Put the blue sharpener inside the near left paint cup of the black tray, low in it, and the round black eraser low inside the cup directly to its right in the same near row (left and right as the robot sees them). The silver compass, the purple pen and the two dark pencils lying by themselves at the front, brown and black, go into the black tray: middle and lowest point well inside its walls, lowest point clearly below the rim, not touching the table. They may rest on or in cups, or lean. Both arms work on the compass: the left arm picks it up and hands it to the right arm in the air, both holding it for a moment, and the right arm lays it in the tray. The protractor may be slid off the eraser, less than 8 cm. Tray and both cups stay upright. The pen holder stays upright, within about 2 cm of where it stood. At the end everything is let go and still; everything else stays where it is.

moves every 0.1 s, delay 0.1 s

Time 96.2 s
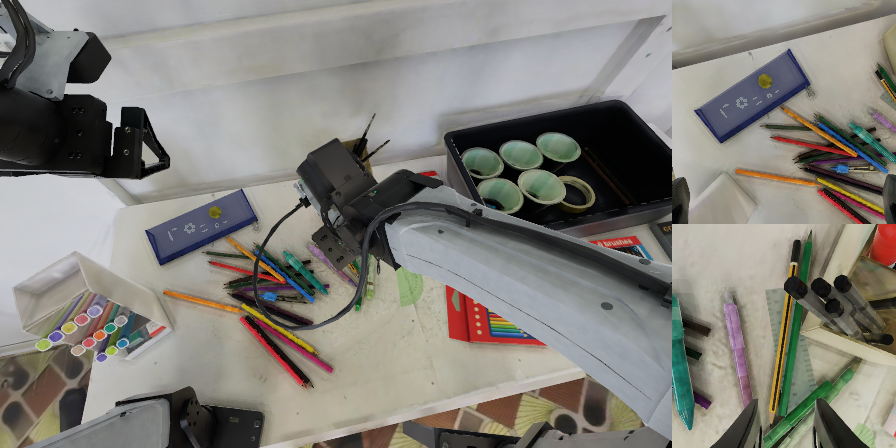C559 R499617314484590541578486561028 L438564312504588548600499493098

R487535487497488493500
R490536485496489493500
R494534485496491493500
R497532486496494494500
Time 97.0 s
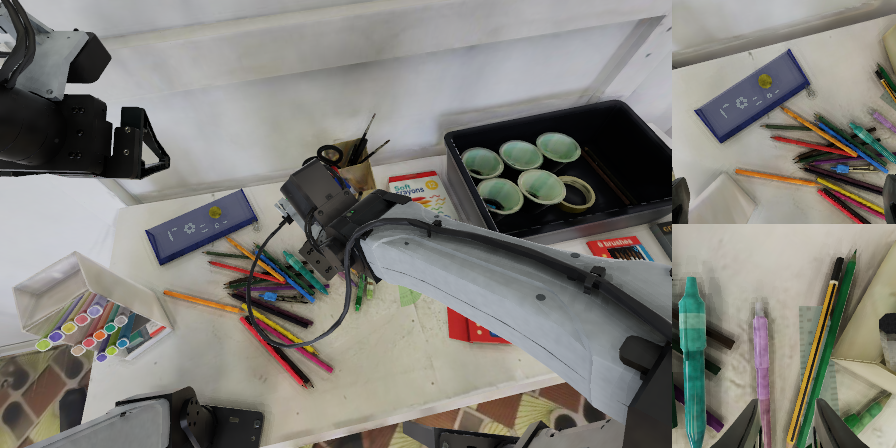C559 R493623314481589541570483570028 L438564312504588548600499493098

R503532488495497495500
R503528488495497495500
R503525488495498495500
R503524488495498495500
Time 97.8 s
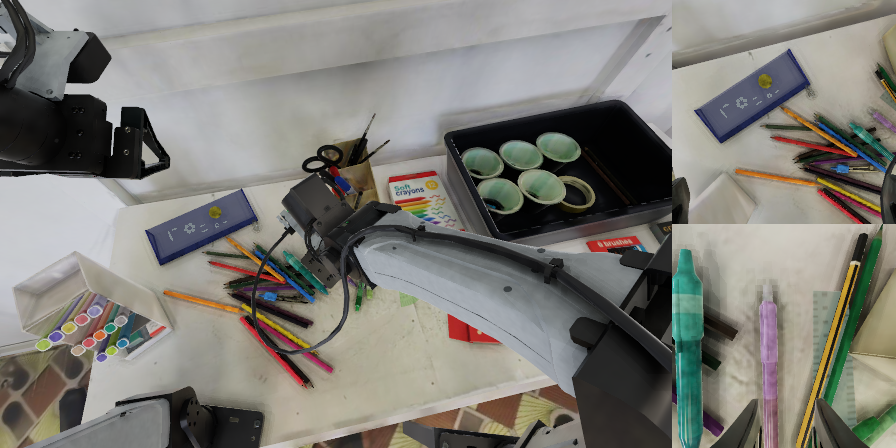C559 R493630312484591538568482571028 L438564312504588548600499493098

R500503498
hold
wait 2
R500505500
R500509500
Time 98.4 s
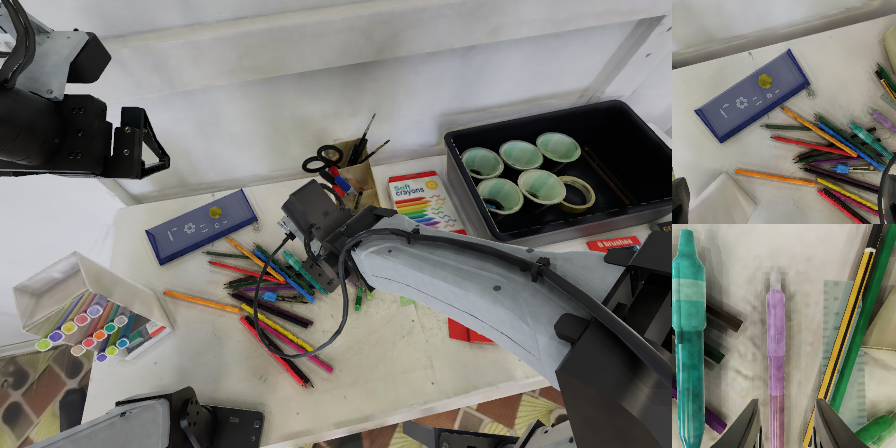C559 R493631311484592537567482572028 L438564312504588548600499493098

R501514499
R502515499
R501513499
R501510499
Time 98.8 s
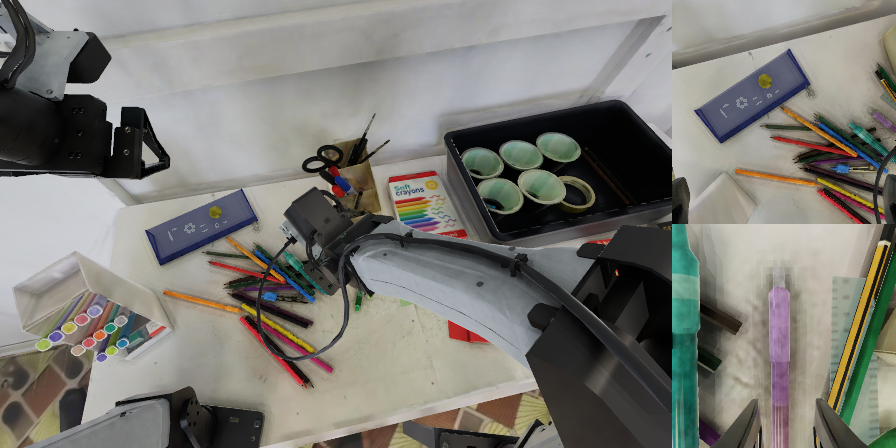C559 R493635311484591537567482572028 L438564312504588548600499493098

R501508500
R501508500
R501508500
R501507500
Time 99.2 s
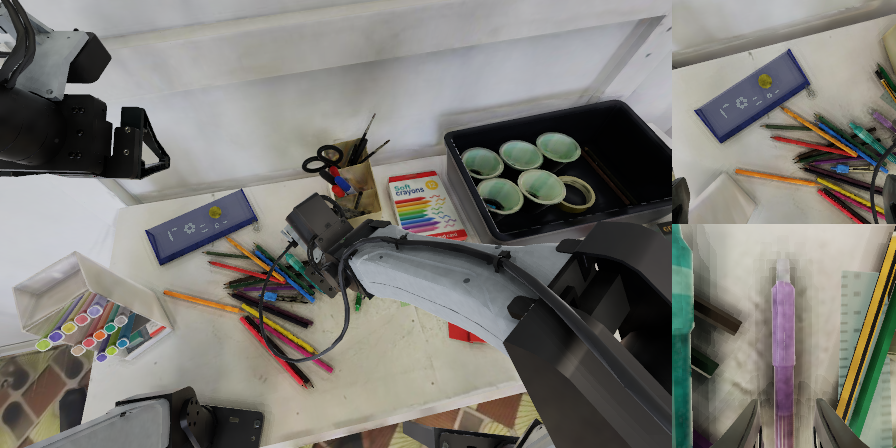C559 R493638311484591537567482572028 L438564312504588548600499493098

R501507500
R500504500
R501503500
R501503499
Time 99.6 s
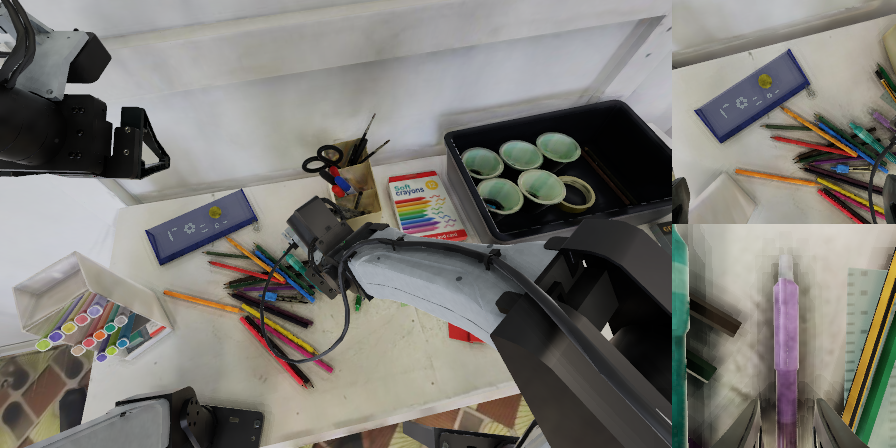C559 R493640311484591537567482572028 L438564312504588548600499493098

R501502499
R501502499
R501502499
R501502499
R501502499
R501502499
R501502499
R501502499
R501502499
R501502500
R501502499499500500473
R501502499499500500473
R501501500499500500492
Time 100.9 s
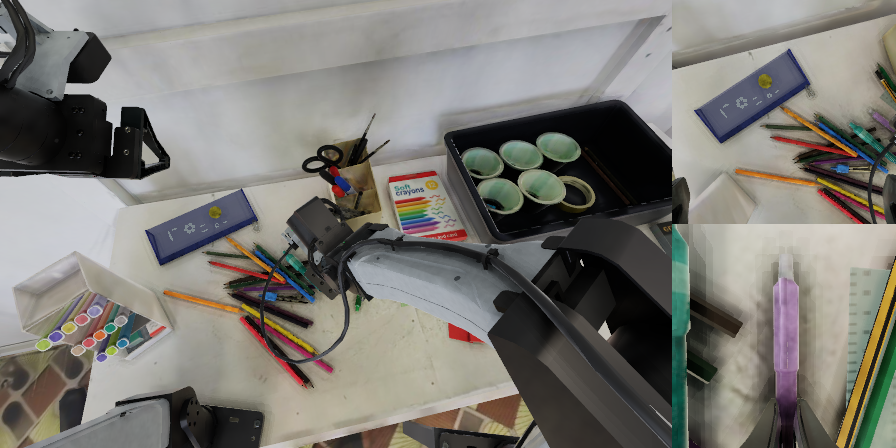C559 R493640311484591537567482572010 L438564312504588548600499493098

R501500500499500500492
R501500500499500500492
R498498501
R495495501
R493488503
R491482504
R492467501
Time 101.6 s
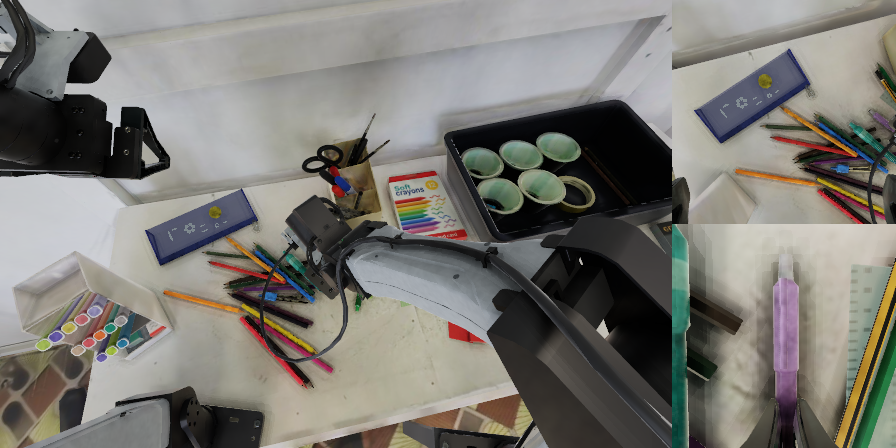C559 R494640310486592535567483572010 L438564312504588548600499493098

R491453498503500503492
R490450499505500505492
R487447503508500507492
R485453509509501509492
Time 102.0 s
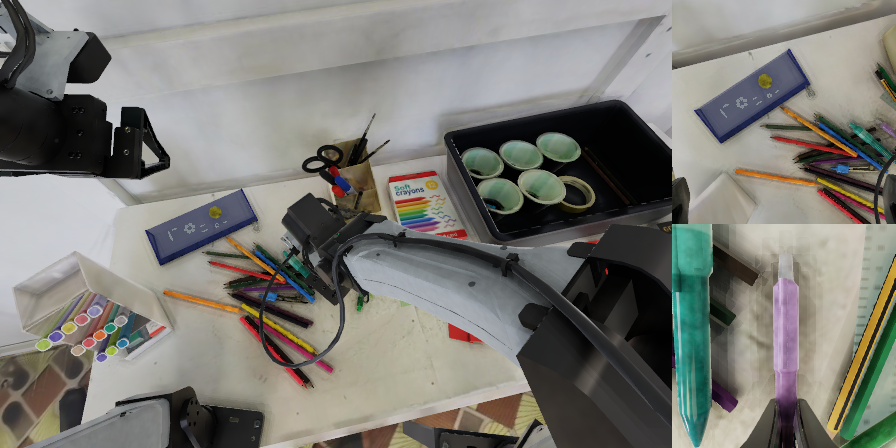C559 R496636305491595529565483574010 L438564312504588548600499493098

R486462511509501508492
R487468511508501507492
R488469511507501507492
R488469511507501507492
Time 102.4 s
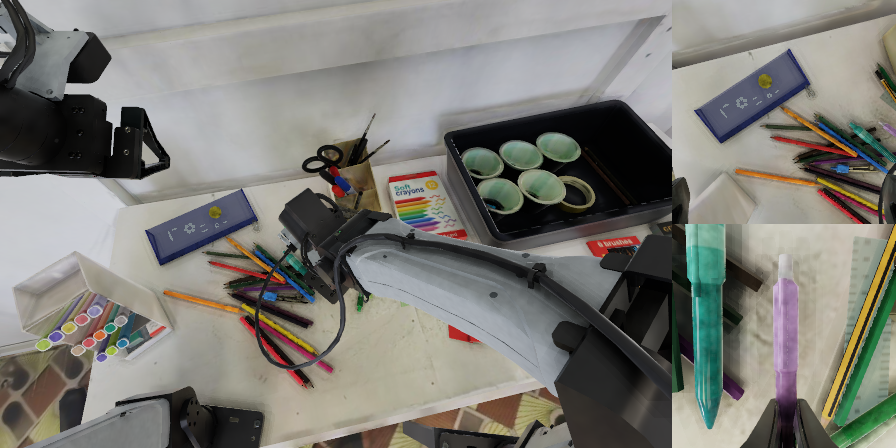C559 R495633305490595530565483574010 L438564312504588548600499493098

R488469511507501507492
R489473510507501506492
R493483506504500503492
R497494502
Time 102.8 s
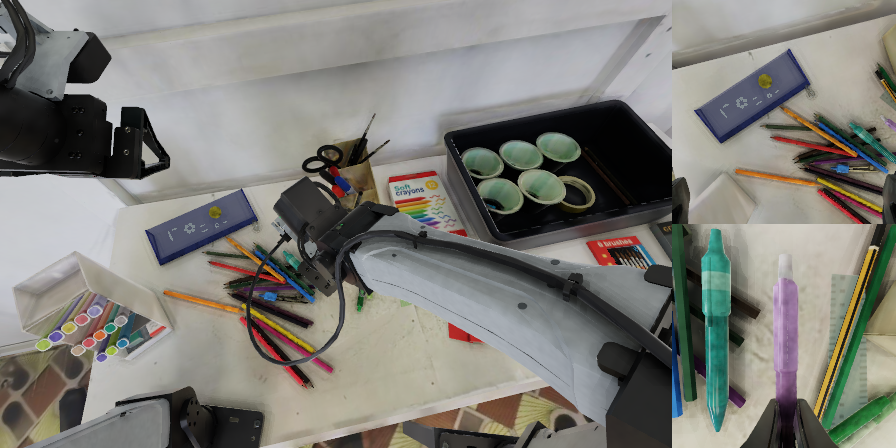C559 R492626308485592536567483573010 L438564312504588548600499493098

hold
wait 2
R509499499500501500492
R516496499500502500492
R530493498501503499492
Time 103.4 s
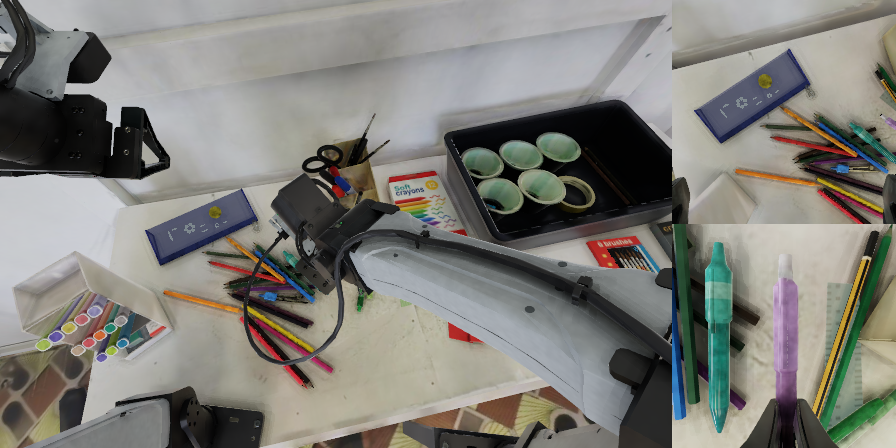C559 R492624308484592537567483572010 L438564312504588548600499493098

R543494496500504498492
R552499495498505497492
R552501495498504496492 L501502499500502500500
R551502495498503497492 L503505499499503501500
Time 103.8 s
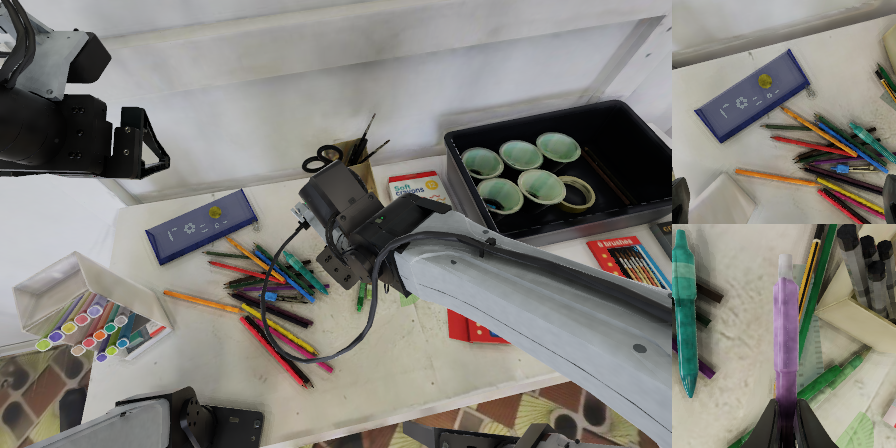C559 R502618309485590541571481568010 L438564312504588548600500493098

R550502495497503497492 L504507498499505501500
R537505494497501497492 L503506498499504501500
R535506494497501498492 L507509497499508502486
R539507494496501498492 L510513495499512503486
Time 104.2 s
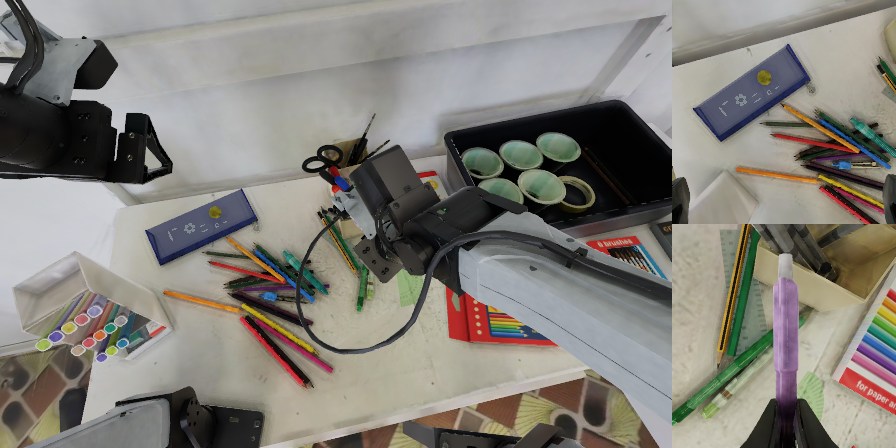C559 R516614310489589544574478563010 L438566312504589546600500491095

R547506496496502498492 L512517494498515504494
R535507495496500498492 L510512495499512503500
R533508495496500498492 L511512495498513503489
R536509497496500499492 L513515494498515503489
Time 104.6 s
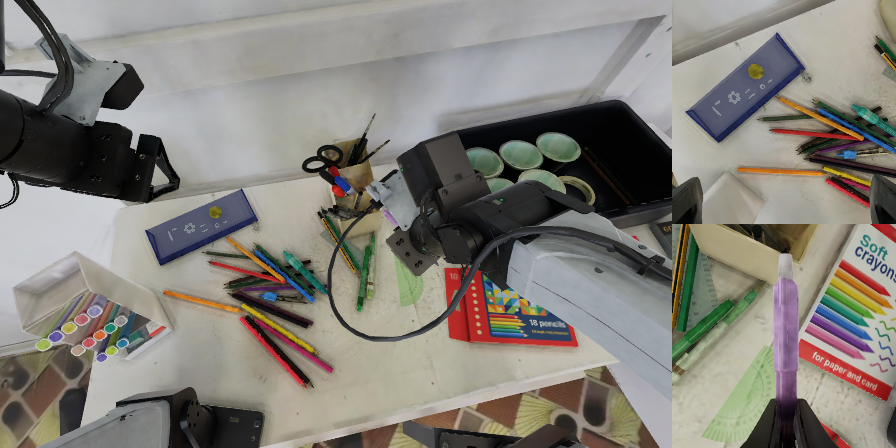C559 R528612311493589545577477559010 L440570311506590543598503480082

R544508499496502499492 L515518493498517504494
R533509496496500499492 L512513495499513503500
R531509497496499499492 L511513495499514503489
R533509501496500500492 L512515494499514503490
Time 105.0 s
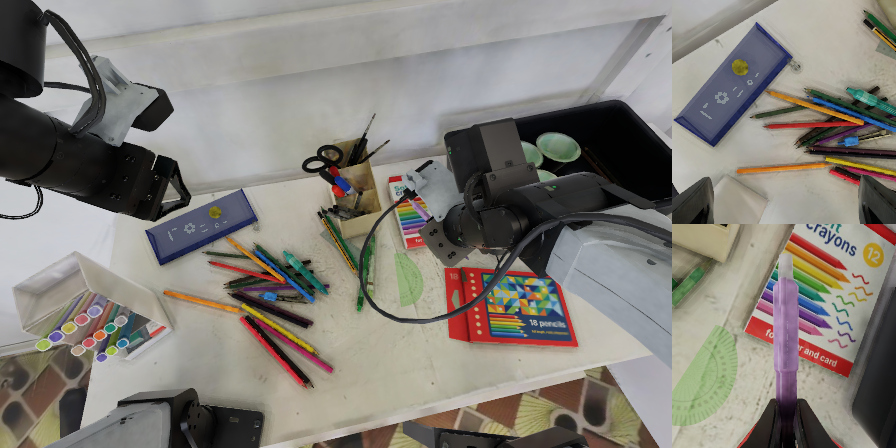C559 R540610314496589545580475555010 L443575309508592539594506467071

R540507504496501500492 L514518493498517503495
R528506503497500500492 L511513494498513502500
R527505509498499500492 L511513494498514503489
R530504514498500501492 L513515494498515503489
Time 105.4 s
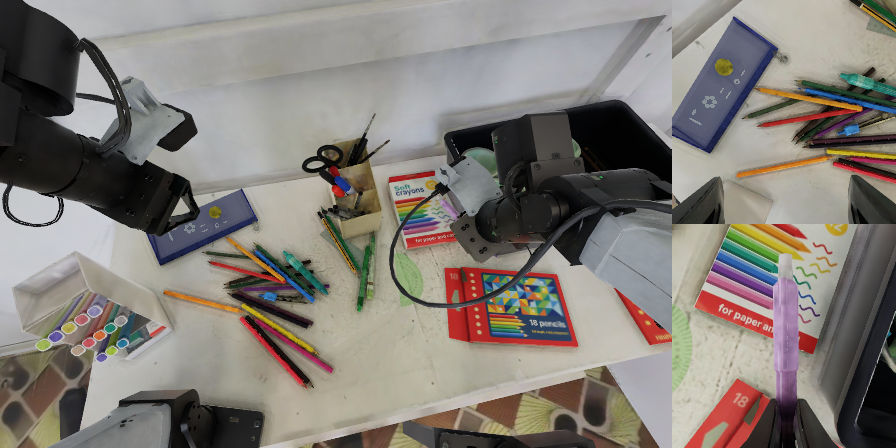C559 R552610315500590544582475552010 L446580308510593535589508455061

R538505518498501501492 L514519493498517503495
R526506513 L510514494499513503500
R525507515498499501492 L510513494499513503490
R528507519499500501492 L511515494499514503490
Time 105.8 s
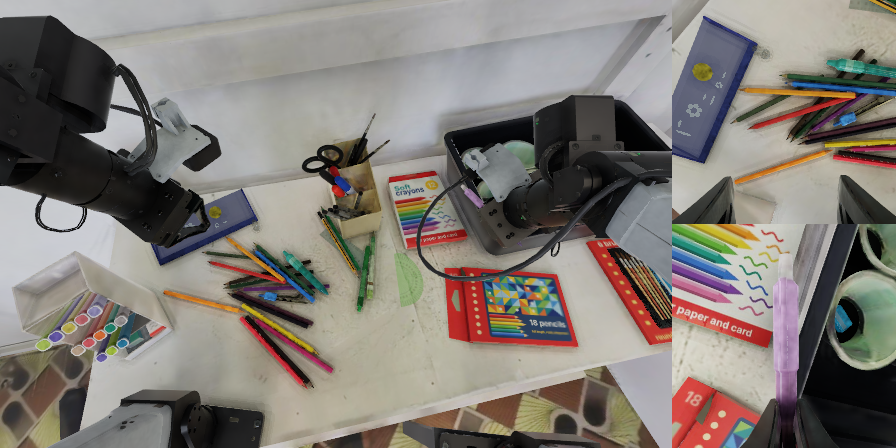C559 R562609320502590544584474548010 L449586306511594531582509443050

R535508523499502501492 L512519493498516504495
R526508517 L509514494498513503500
R526508519499500502492 L509514494498513503490
R529508522500500502492 L509516494498514504491
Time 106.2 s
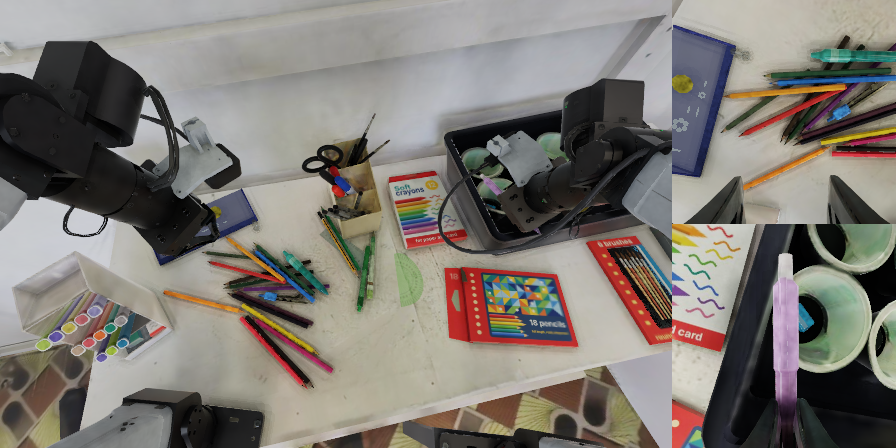C559 R572609326505590544585473545010 L453590305513595527573509433040

R536510525500502501492 L511520493497516505500
R526511518 L507515494498512504500
R527510518499501502492 L507516495498513504492
R531510520500501502492 L508519495497514505492
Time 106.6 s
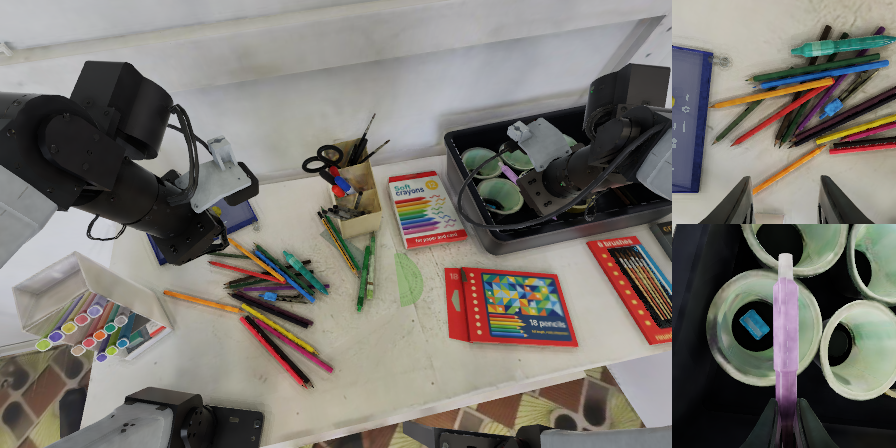C559 R581610332507589545587472542010 L456595303513596523563510423032

R538511523500502502492 L510522493496516506500
R528514515 L507518494497512505500
R528513514499501502492 L506519495497512505491
R532512516499501502492 L507520495496513505491
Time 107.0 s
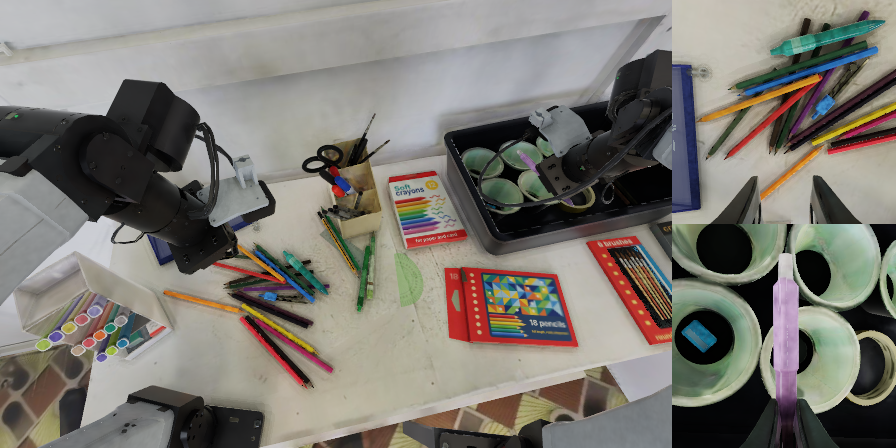C559 R591610339509589545588471538010 L459599301513597519552510415024

R539513519499503502492 L509523493495516506500
R530516512498502502492 L507519494496512505500
R530517510498501503492 L507519494497512505500
R534516511498501503492 L507520494497513505500
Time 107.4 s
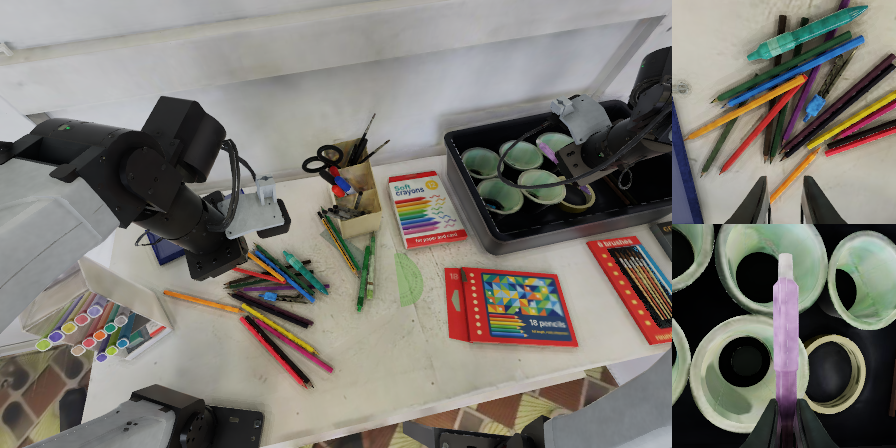C559 R602610345512588546589470534010 L462604300511598515540509409018

R542516513499503502492 L509524493495516506500
R531517508498502502492 L506519494496512505500
R531518506498501503492 L506519494496513505500
R535518507499502503492 L507519493497514505500
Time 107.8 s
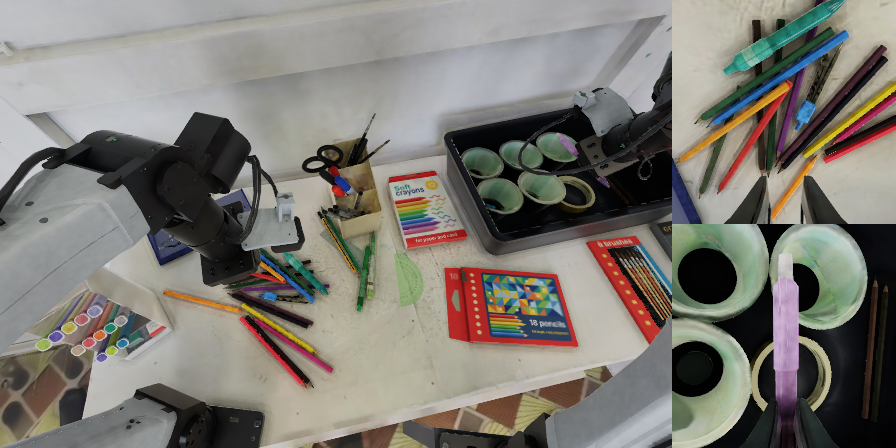C559 R612611349515588546590469530010 L465609298509599510528507404018

R544519508499503502492 L509523492496516505500
R534520503498502503492 L506519493496512505500
R533521503498501503492 L506519493496512505500
R536521504499501503492 L507520493496513505500
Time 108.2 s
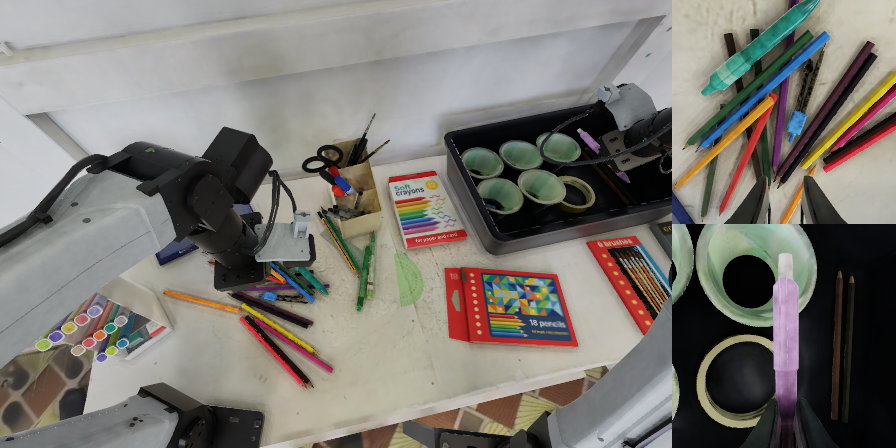C559 R624612352517587545591469526010 L468614297507600507514505401018

R543522506499502503492 L509523492496515506500
R533524501498502503492 L506518493496512505500
R528534501498501503492 L504523493497511505500
R524541503497500504492 L504529494497511505500
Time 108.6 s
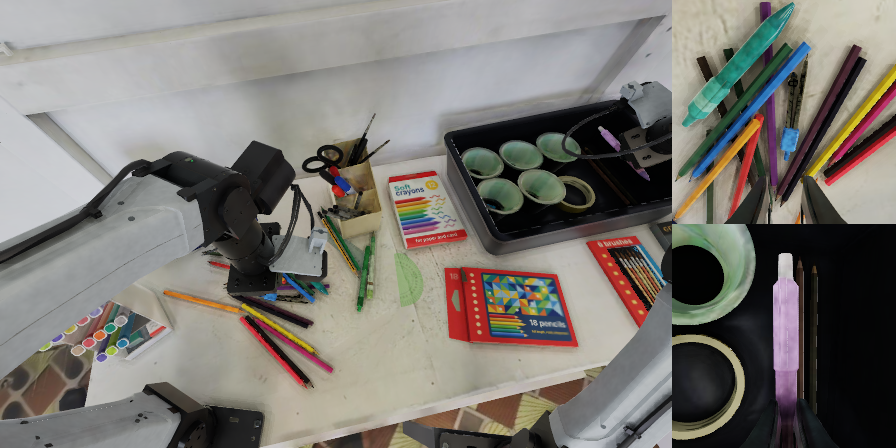C559 R635614355520587545592468522010 L471619296504600503502503400018

R525547503497500505492 L504533491496511505500
R521544499496501505492 L502527492496509505500
R514542496496500505492 L500521494497506504500
R508536498498499504492 L498517496498504503500
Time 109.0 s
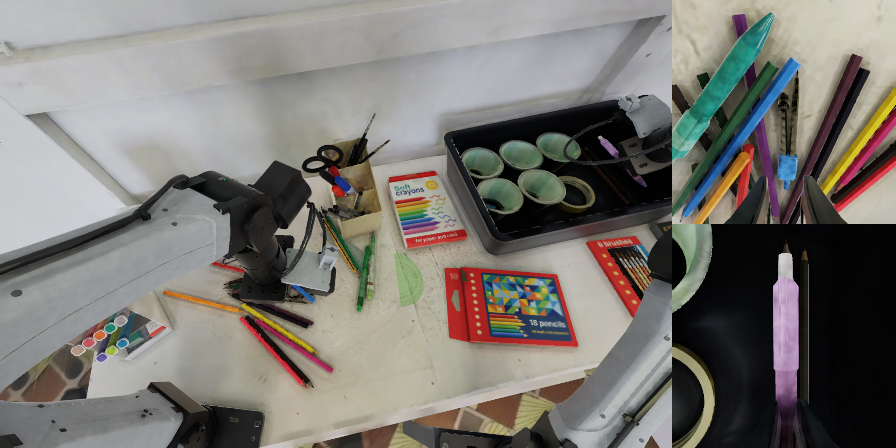C559 R641622356519588543593470521010 L473627295502600501492501400018

R506534499498499504492 L497516495498503502500
R505534498498499504492 L497514495498502502500
R504536496497499505492 L497513495498502502500
R504531496498499504492 L498511495498502502500
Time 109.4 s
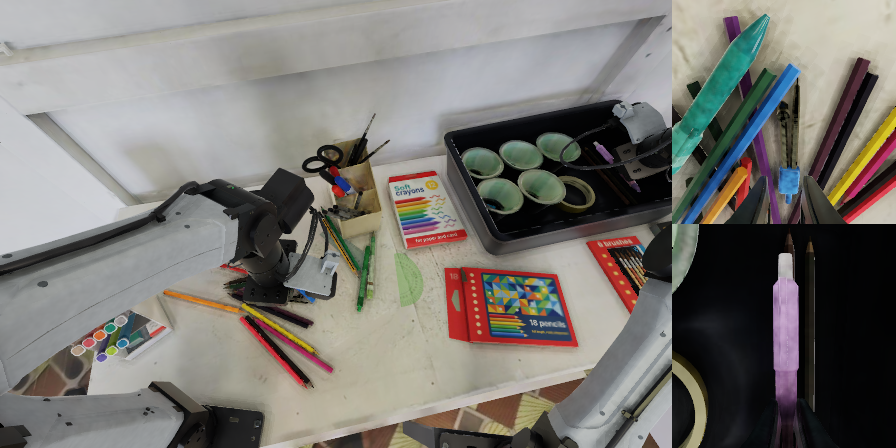C559 R642627357519589542593470521010 L473630295501600501491501400018

R504529497498499504492 L498509495498502502500
R505529497498499504492 L498507495
R505532497498499504492 L498506496
R505532498498499504492 L498506496
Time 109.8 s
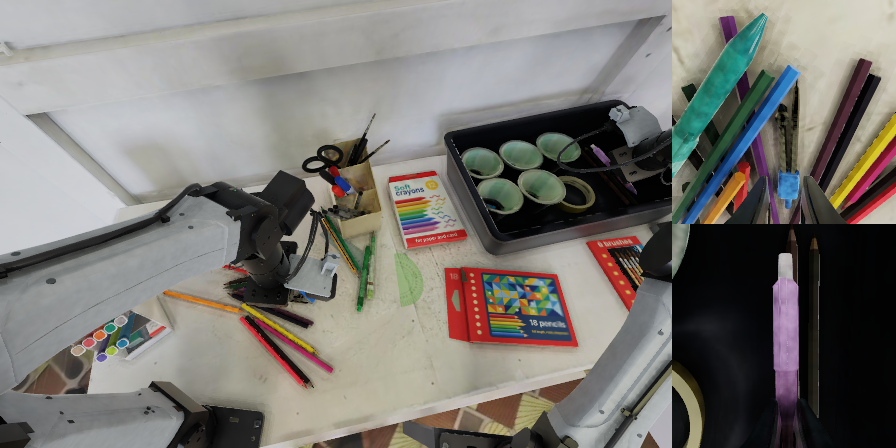C559 R642629358518589542593471522010 L473632295501600501490501400018

R505527498499499504492 L498505497
R505524497499499503492 L499503498
R504521497499499503492
R504520497499499503492
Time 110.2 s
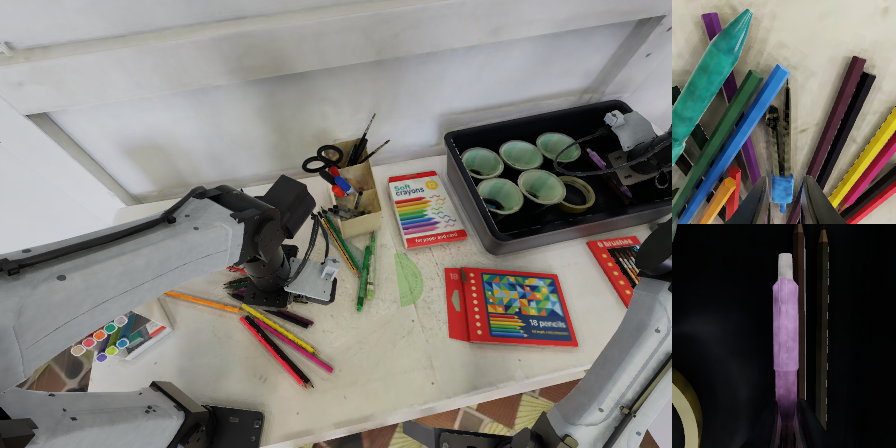C559 R643632358518589541593471522010 L473633294500600499489499401018

R504520496499499503492
R504520496499499503492
R503518496499499503492
R502513496
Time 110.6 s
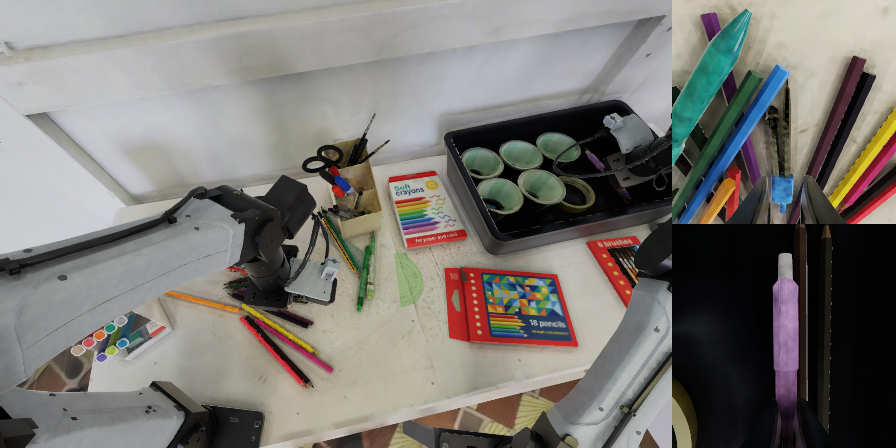C559 R643634358517590541593472522010 L473633294500600499489499401018

R500506498
hold
R498501500
R498501499
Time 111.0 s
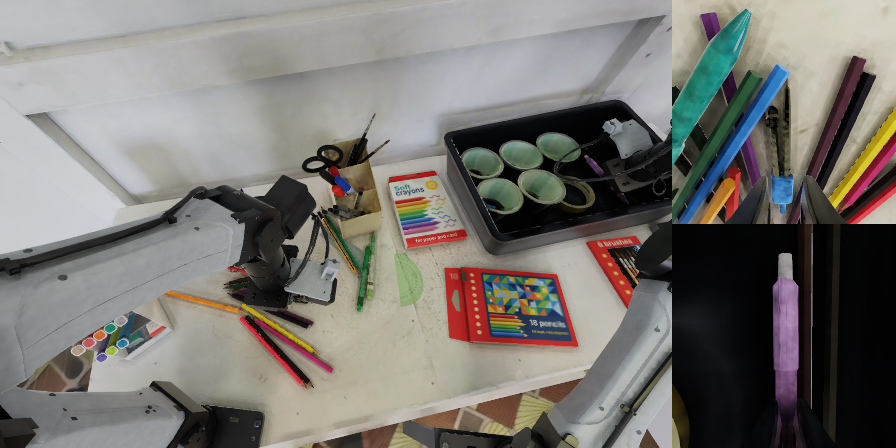C559 R644636357515590541594474523010 L473633294500600499489499401018

hold
hold
R499502499
R499501499
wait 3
R499501499499500500514 L500504500
R499501499500500500513 L500508500
R499501499500500500509 L500512499500499500500
L500513498
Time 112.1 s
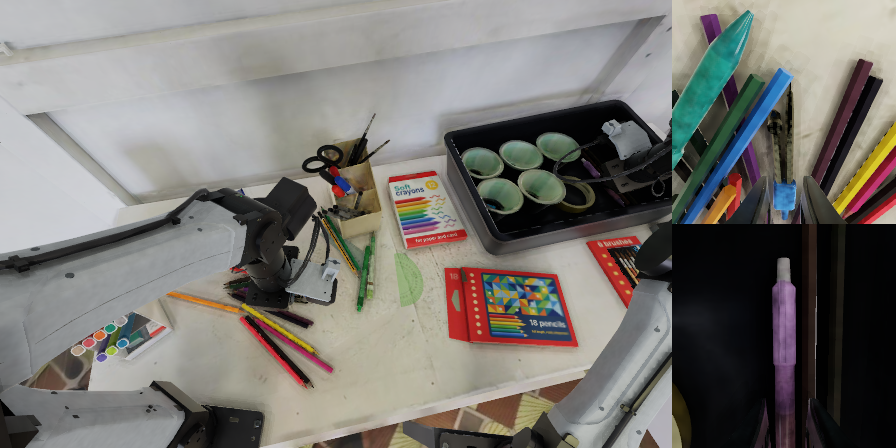C559 R643638357515590540594474523021 L473635294500600500489500401018

R501494502 L500511498
R502494502 L499508499
R502494502 L499507500
R502494502 L499508500
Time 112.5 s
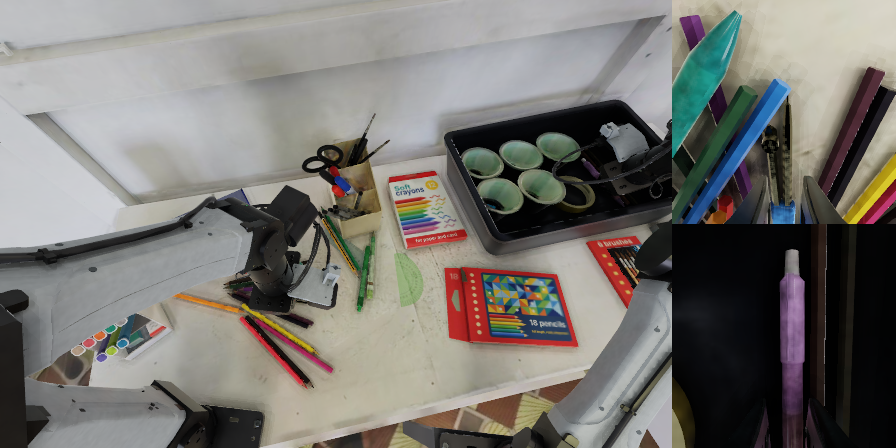C559 R643638356514591540594475523021 L473638294500600500489500401018

R501494502 L499507499
R501494502 L499506499
R501495502 L500506500
R501495501 L500504500
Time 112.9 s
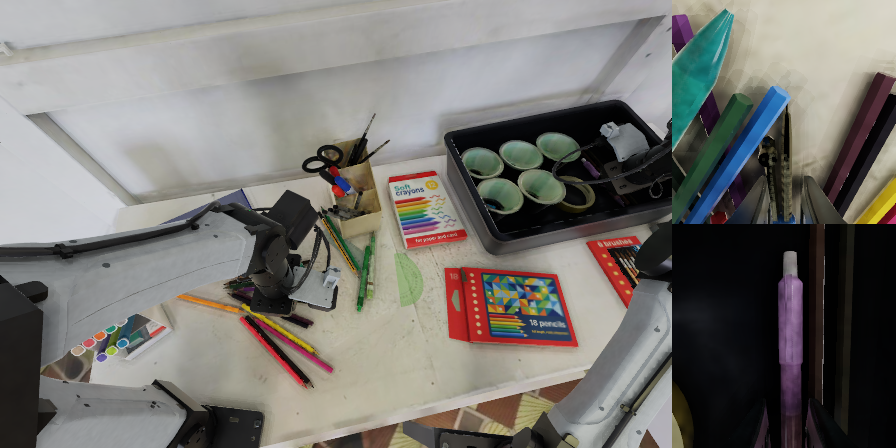C559 R643638356515590540594475523021 L473641294500600500489500401018

R501495502 L499502499
R501495501
R501495502
R501495502
R501495501
R501496501
R501497501
R500497501
R501497501
R500497501
R500497501
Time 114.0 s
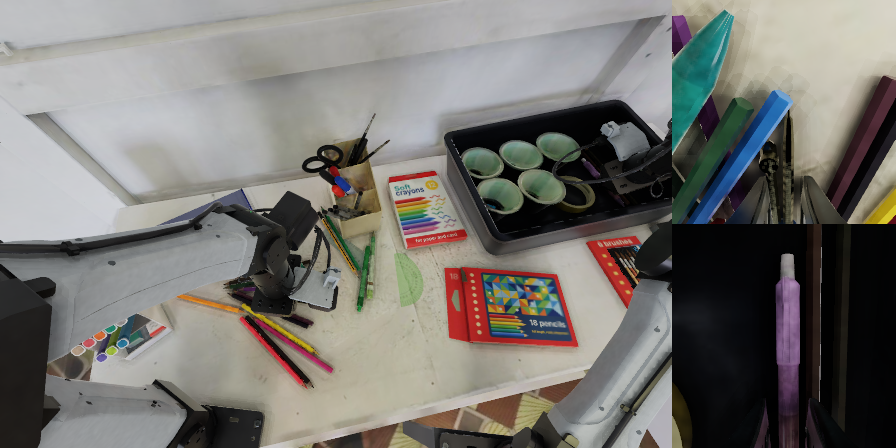C559 R643638357515590540594474523021 L473641294500600500489500401018

hold
hold
L499500500500499500482
L499500500500499500482
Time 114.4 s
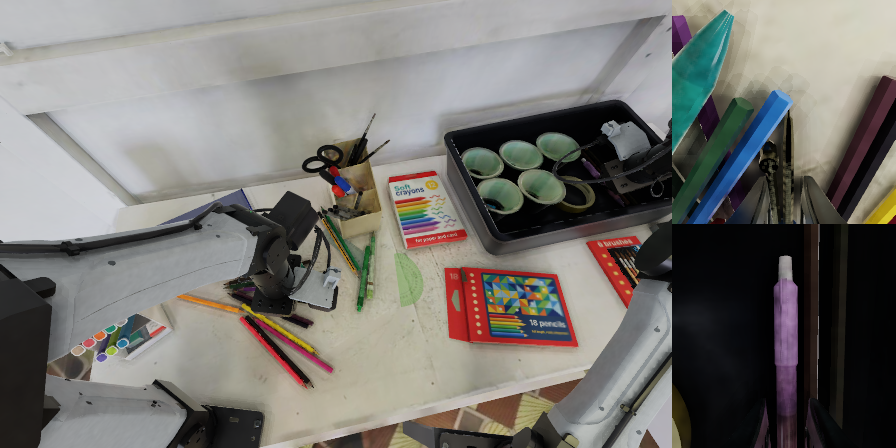C559 R644637357515590541594474523021 L473641294500600500489500401015

L500500500500499500490
L499500500500499500490
L499500500500499500490
L498496500
L496492500
L498477502
L500462505
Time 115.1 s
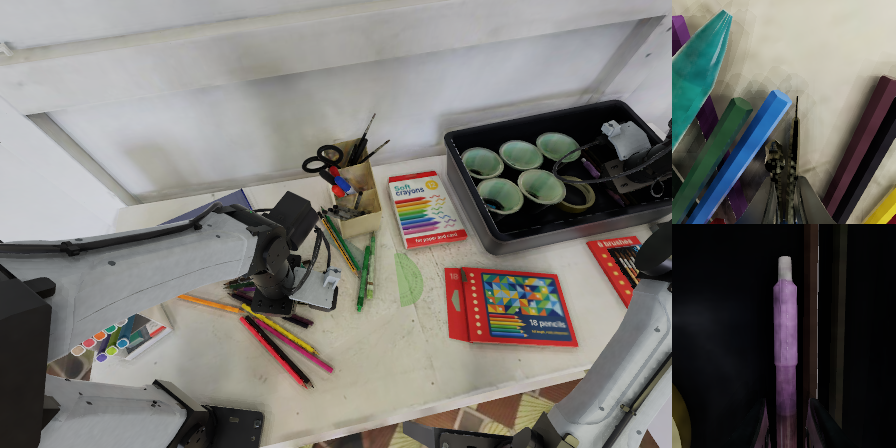C559 R644637357515590541594474523021 L472641292499600498489498401012

L506456513504499497490
L509456520508499495490
L506470515506499496490
L505480512505499497490
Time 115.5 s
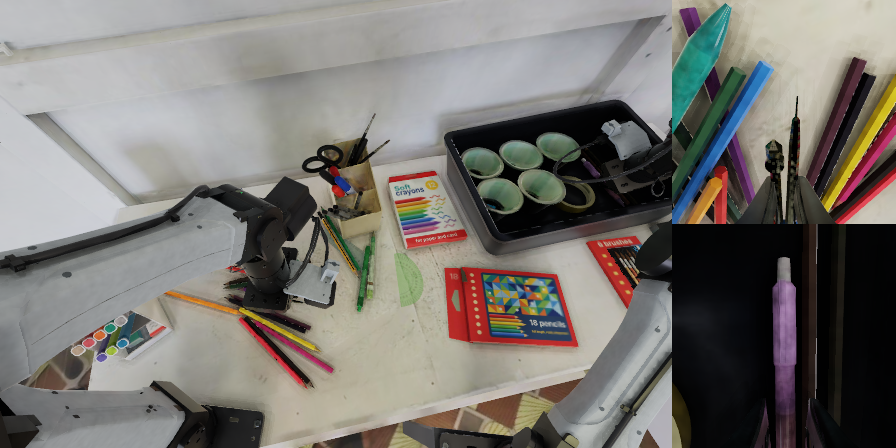C559 R644637357515590541594474523021 L472632292498600496489496401012

L504485510504499497490
L503486509504499497490
L504486510504499497490
L504486510504499497490
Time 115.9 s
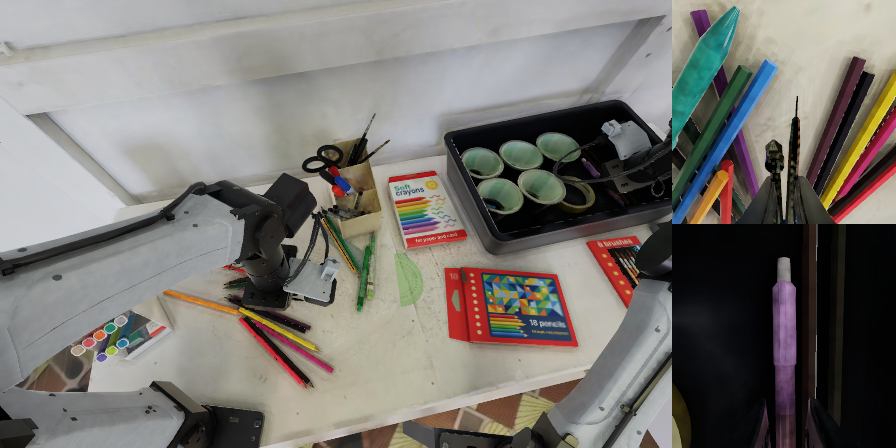C559 R644637357515590541594474523021 L472631293498600497489497401012

L503488508504500498490
L502493504
L501497502
hold
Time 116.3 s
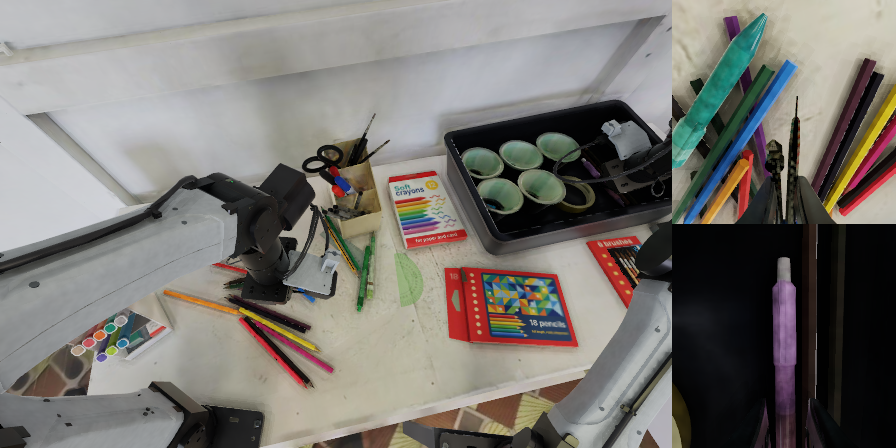C559 R644637357515590541594474523021 L473628295500600500489500401012

hold
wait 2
R501492500500500500505 L503499500498498499490
R502484500500500500505 L507498500497495498490
R501471498502501499500 L513496501495492495490
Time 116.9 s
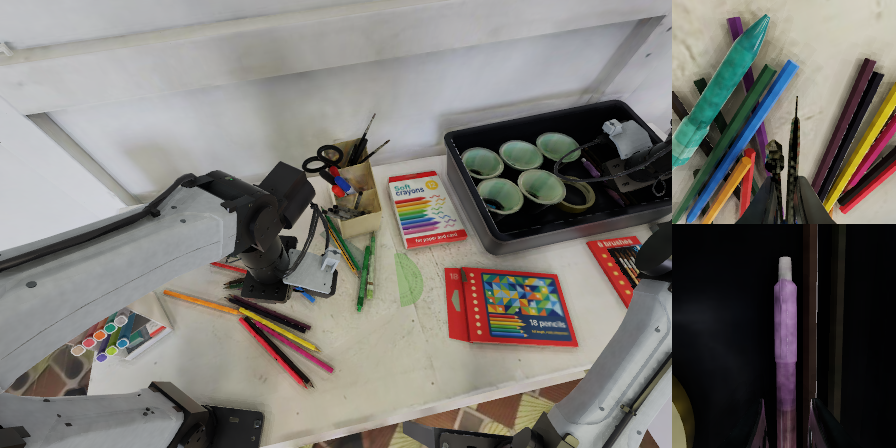C559 R643635357515590540594474523025 L474627295501600501490501401012

R498466495 L518497499493488494490
R495463490502501500500 L521499498491487493490
R486470484502501502500 L523499497490485492490
R476481478500501506500 L524499497489485492490
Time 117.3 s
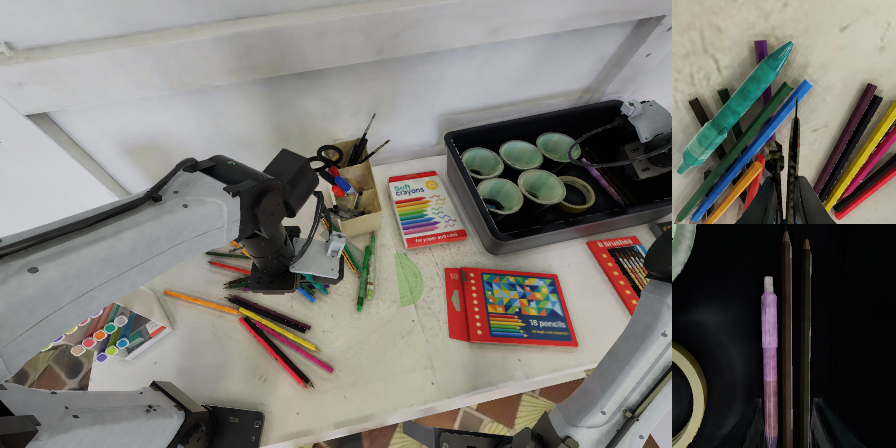C559 R643622356517589543593472522026 L477624297505600498499498400012

R468494472498502510500 L525498496489485491490
R475507480497502509500 L520500495491489493490
R472514480497502511500 L520500494491489493490
R468516477496502512500 L522500495490488493490
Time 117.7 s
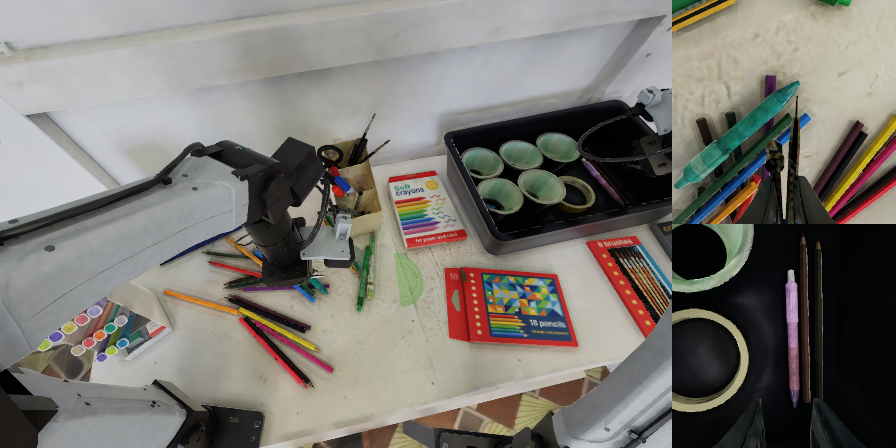C559 R636613348514589544595475521026 L483622298513599493512492401012

R461514472496502514500 L526499496489487492490
R471510480498502511500 L521500495490489494490
R469507481498501511500 L522500494490489494490
R464509478497501512500 L523499494489488493490
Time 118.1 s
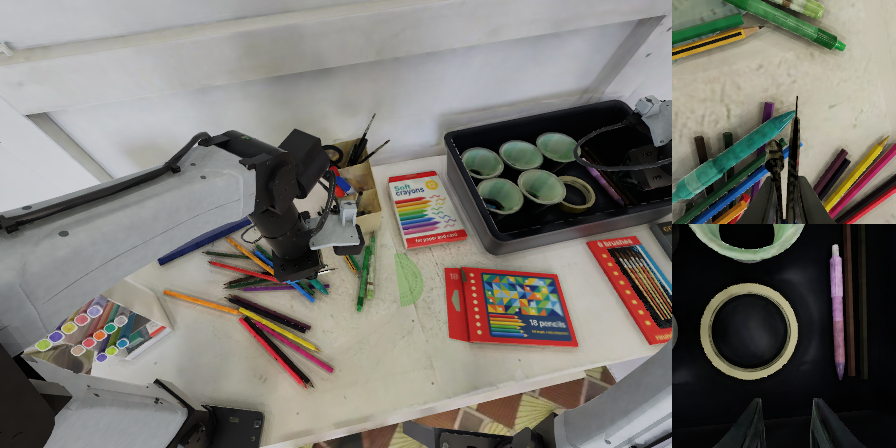C559 R628613341507591542597484519026 L488620298520597490523485404012

R458510474496501514500 L526498495489487492490
R465510480496501512500 L521500494490490494490
R464508480496500512500 L522500494490490493490
R461510477495501513500 L523499495489489493490
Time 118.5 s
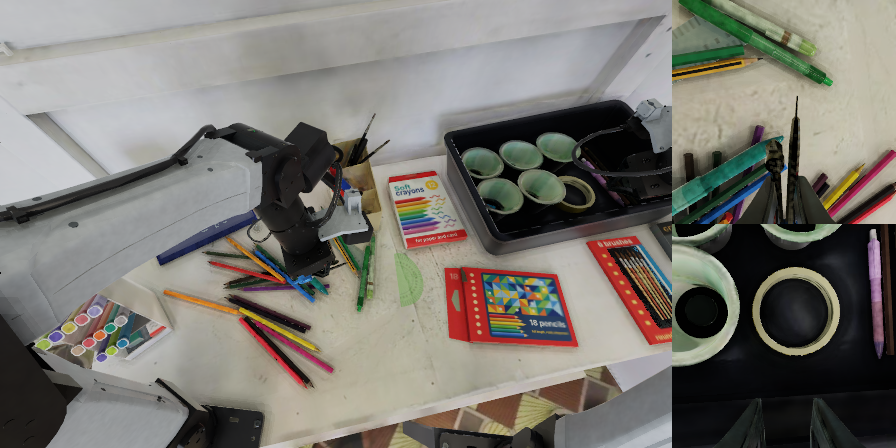C559 R619610334500591541598492517026 L492618299527595487532478408012

R456509472494501515500 L526498495488487492490
R465508480496500512500 L522499495490490493490
R465507481496500512500 L522499494490490493490
R461508477495501514500 L525499496490489493490
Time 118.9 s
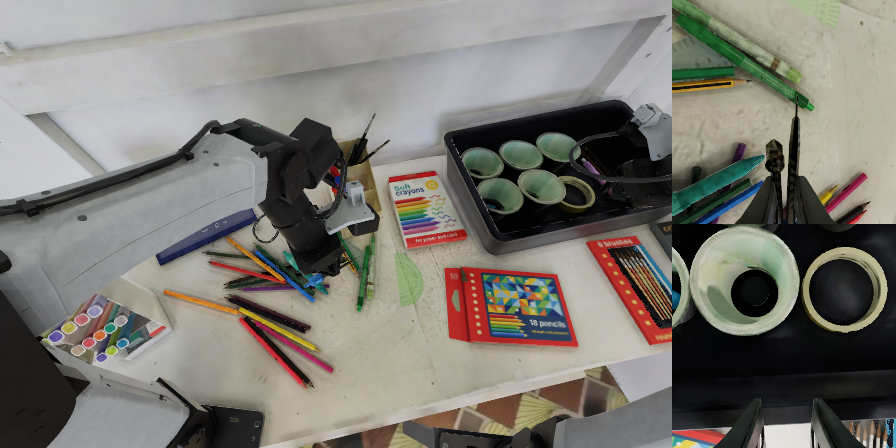C559 R610607327493592539599501517026 L497617298534593484541470414012

R456507473495501515500 L528497498489487492490
R465507480496501513500 L523499497490490493490
R465507480496501513500 L523499497490489493490
R461508477495501514500 L525499497490489492490
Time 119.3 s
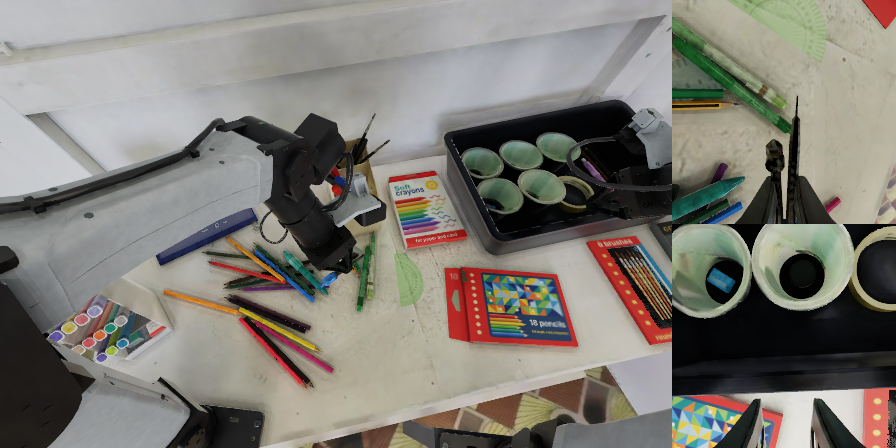C559 R601604320485591538598510515026 L502615299541589483548463421012

R456507472494500515500 L527498497489488492490
R465507479495500513500 L522499495489490494490
R466507480496501513500 L522499495489490493490
R462508477494501514500 L524498497489489492490
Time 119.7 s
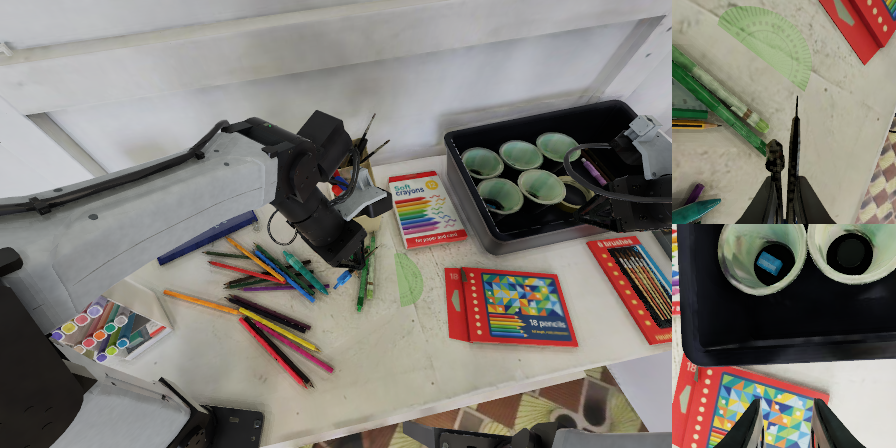C559 R591601313477590537597519514026 L507613300549586483554455429012

R457506472494501515500 L526498496488488492490
R466506480495500513500 L521500494488491494490
R466506480495501513500 L520500493488490494490
R463508477494501514500 L522500494488489493490
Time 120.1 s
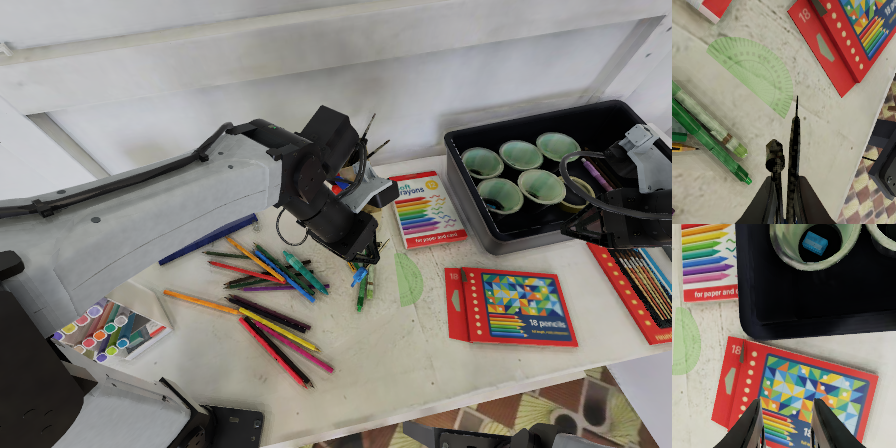C559 R582598306470588536595527513026 L513611301557581485558448438012

R457506472493501516500 L524500493487488493490
R466506479495501513500 L517503490487491495490
R467506480495501513500 L516504489486491496490
R463507477493501515500 L518504489486490495490
